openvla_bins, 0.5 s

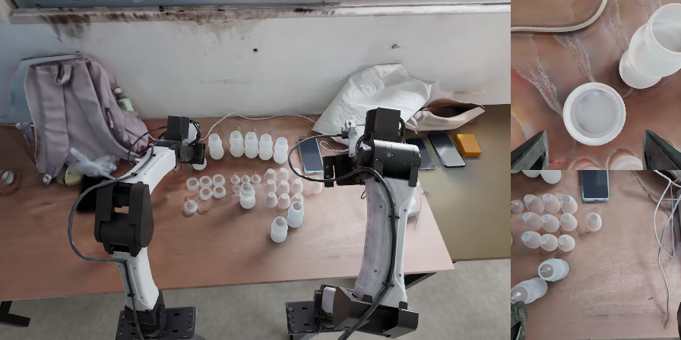R 222 6 722, 1 8 100, 100 -5 0, 98. L -211 -58 1030, 7 -4 100, 99 10 -7, 61. Camera 933, -1 -55 -83

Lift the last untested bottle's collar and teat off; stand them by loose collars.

128 128 128 128 128 128 255 106 161 85 119 122 121 177
